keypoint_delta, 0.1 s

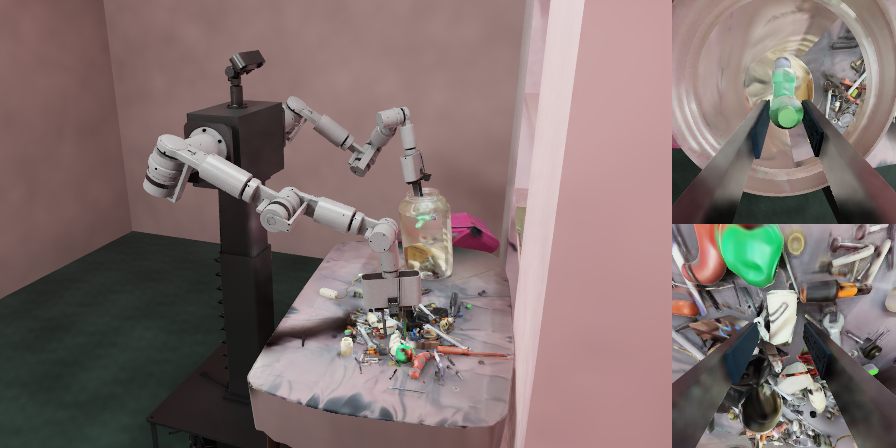R 167 866 1473, 10 99 -1, -99 10 4, 45. L 302 658 2023, 20 97 -15, -37 -7 -93, 31. Camera 919, 0 34 94, 100 0 0

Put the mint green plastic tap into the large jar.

R498503501506499502497500500 L503513498503501510495499490
